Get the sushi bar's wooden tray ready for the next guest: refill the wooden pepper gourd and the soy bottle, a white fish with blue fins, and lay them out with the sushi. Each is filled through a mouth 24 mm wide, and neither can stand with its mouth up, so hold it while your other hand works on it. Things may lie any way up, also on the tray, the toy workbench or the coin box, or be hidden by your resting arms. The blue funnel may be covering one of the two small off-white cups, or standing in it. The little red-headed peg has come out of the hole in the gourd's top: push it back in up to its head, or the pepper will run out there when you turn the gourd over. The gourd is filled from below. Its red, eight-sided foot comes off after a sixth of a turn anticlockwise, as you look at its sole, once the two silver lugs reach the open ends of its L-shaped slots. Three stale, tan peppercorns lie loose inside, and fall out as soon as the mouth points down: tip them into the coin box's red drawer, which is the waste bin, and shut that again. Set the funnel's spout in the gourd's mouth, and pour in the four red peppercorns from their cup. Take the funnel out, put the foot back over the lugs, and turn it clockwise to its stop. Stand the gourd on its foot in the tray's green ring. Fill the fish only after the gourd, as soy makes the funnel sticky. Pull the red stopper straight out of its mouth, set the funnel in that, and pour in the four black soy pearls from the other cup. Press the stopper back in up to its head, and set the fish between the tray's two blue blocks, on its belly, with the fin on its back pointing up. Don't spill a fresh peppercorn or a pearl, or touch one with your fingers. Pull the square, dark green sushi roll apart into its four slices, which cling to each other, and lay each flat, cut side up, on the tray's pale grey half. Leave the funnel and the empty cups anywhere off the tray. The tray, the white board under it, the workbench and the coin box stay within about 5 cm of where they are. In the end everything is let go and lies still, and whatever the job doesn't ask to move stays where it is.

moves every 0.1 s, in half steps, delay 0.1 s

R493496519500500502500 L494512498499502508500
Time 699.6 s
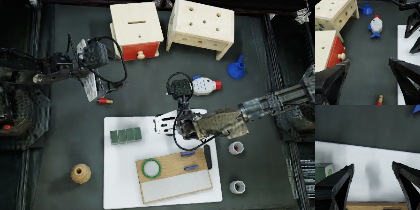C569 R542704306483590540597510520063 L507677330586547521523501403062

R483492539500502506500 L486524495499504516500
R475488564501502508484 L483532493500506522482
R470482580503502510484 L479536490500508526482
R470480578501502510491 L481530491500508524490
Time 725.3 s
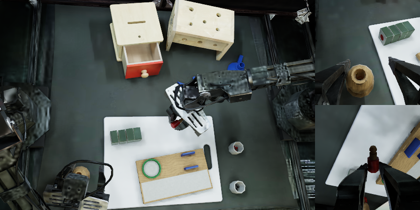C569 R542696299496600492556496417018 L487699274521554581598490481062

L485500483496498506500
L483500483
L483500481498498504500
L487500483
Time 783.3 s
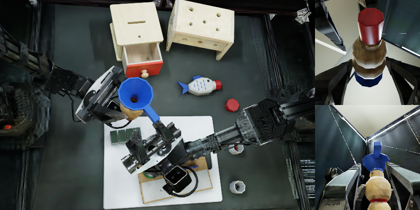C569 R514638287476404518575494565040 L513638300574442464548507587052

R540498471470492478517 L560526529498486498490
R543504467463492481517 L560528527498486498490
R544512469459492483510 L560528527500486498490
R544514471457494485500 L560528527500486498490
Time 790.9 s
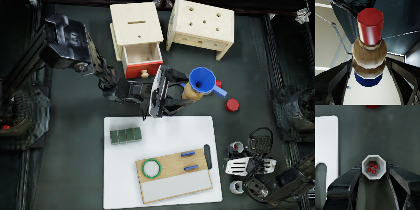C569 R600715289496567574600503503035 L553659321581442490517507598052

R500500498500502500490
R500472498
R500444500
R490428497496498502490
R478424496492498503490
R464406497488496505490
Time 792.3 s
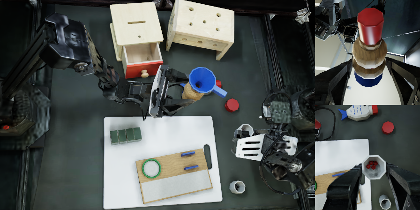C569 R584669290492578561600506505035 L553659321581442490517507598052

R441370512473498512490
R437372515469496514490
R432376519469494514490
R422388528465492517490
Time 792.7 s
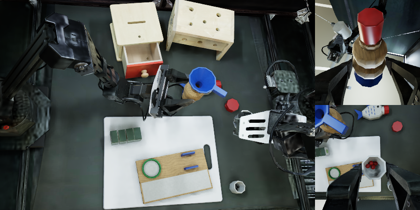C569 R574648292487587548599512506035 L553659321581442490517507598052

R413402534465488517490
R415432540467490518490
R425456540473492514490
R435472533477492512490
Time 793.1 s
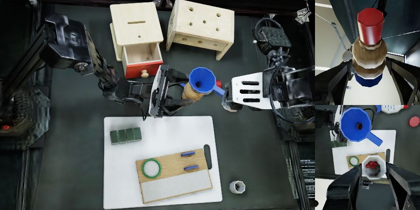C569 R560634299479593529598520508035 L553659321581442490517507598052

R450478524483492511490
R460492519487494511490
R469500516489496509490
R475506512491496507490
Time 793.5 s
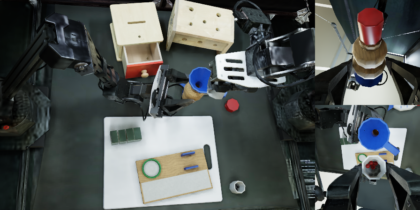C569 R553632304475595519597524508035 L553659321581442490517507598052

R481508513494496506490
R483508511496496506490
R489508507
R494510504
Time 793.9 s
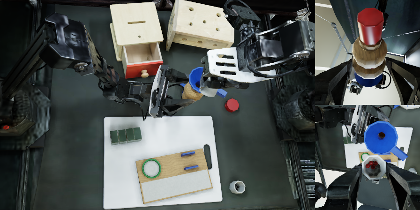C569 R549635306473595515596526508035 L553659321581442490517507598052

R498508502
R500502500
R502492502
R502482502500500506490
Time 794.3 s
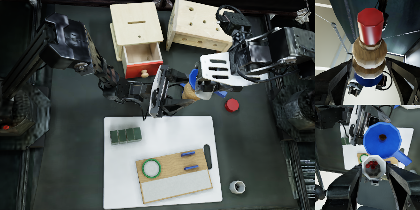C569 R549639306474595515596525509035 L553659321581442490517507598052

R502478502497500508490
R502478502500500506490
R502478502499500508490
R502478502499500508490
R502480500500500506490
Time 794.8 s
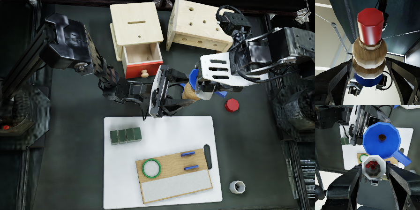C569 R549639306474595515596525509035 L553659321581442490517507598052

R500488500
R500492502
R500494500
hold
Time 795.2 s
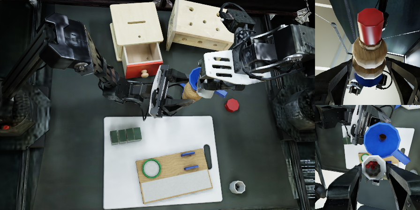C569 R549637306472595515596527509035 L553659321581442490517507598052

hold
hold
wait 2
R496508498492498501490
R496514498484498505490
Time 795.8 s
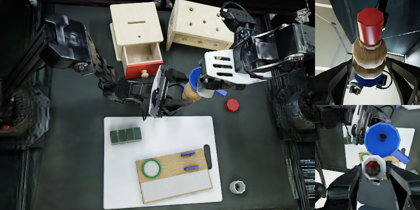C569 R549637306471595514596528509035 L553659321581442490517507598052

R496520500469500506490
R496522500462500505490
R498518500457500507490
R500514496455500507490
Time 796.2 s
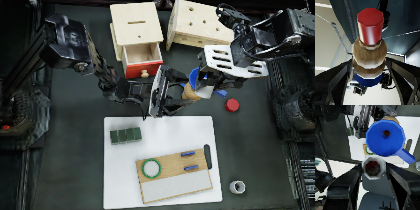C569 R548638306467594497594533504035 L553659321581442490517507598052

R502508496455498507490
R502506496455498507490
R500506498455500507490
R500504498453500508490
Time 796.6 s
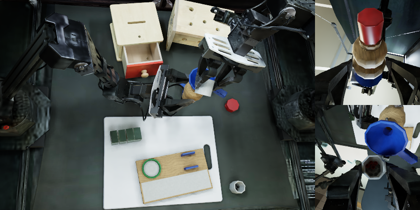C569 R548638306462589473592538495035 L553659321581442490517507598052

R500504496457500507490
R500504498462500505490
R500504496465500505490
R500506498468500504490
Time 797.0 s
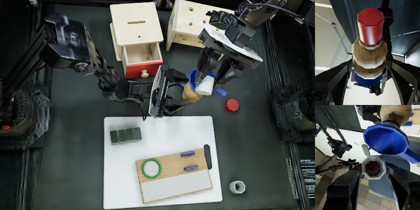C569 R548638307458578453591540486035 L553659321581442490517507598052

R500502498470500504490
R500504498470500504490
R502502498467500506490
R500502500467500506490
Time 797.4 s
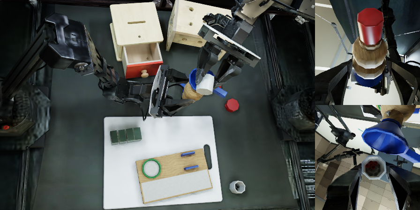C569 R549637307456568441589540480035 L553659321581442490517507598052

R500502502468500504490
R500502500468500504490
R500504502468500504490
R500504500466498503490
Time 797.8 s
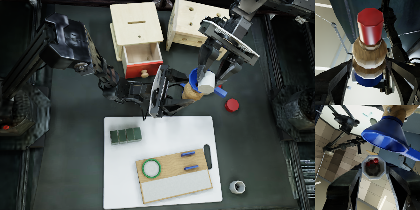C569 R549635308453555431587541473035 L553659321581442490517507598052

R498508502466498501490
R496510504466500499490
R498510506466500501490
R498510506466500501490
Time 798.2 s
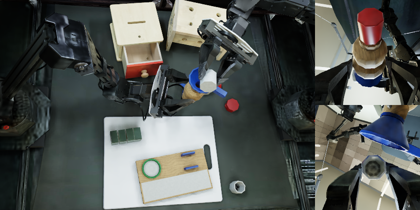C569 R550634309452541422586539467035 L553659321581442490517507598052

R496512506470500500490
R496510506474500500490
R496512504482500499490
R496514504488500497490
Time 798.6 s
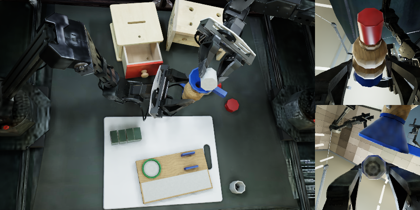C569 R550634310452529418585536463035 L553659321581442490517507598052

R494514502492500497490
R494514504492502495490
R496512502492502495490
R496512504492502495490
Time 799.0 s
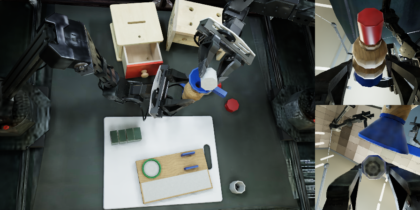C569 R550634310452528417585536462035 L553659321581442490517507598052

R496510502494500498490
R498506502
hold
hold
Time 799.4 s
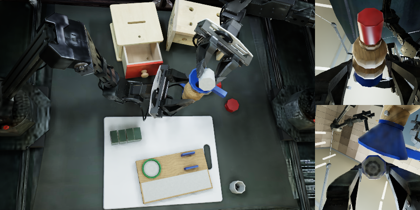C569 R549635310452526417586534461035 L553659321581442490517507598052

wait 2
R500488500
R502476500
R515466491508506507490
R527458486517510517490
R544464477524516526490
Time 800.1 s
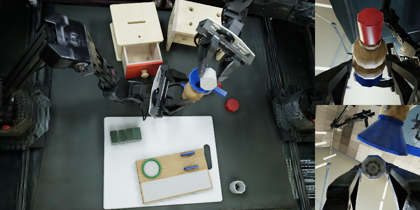C569 R550633310450527418585535460035 L553659321581442490517507598052

R554478472528518528490
R555490468532520530490
R553496468532518530490
R550504472530518530490
